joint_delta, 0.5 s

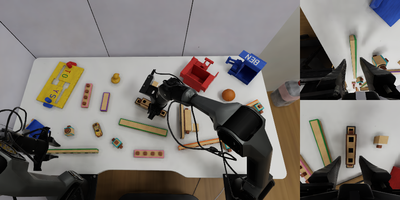R joints 42 120 -84 5 45 -23, 327 13 67, 12 23 -97, 88 -47 0, 55. L joints 53 95 -37 -14 50 -26, 136 432 50, 0 -27 -96, 100 1 -1, 41. Camera 12 8 854, 40 3 -92, 0 -100 -4

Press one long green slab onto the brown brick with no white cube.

R501535499503464497501 L483538527478426516499
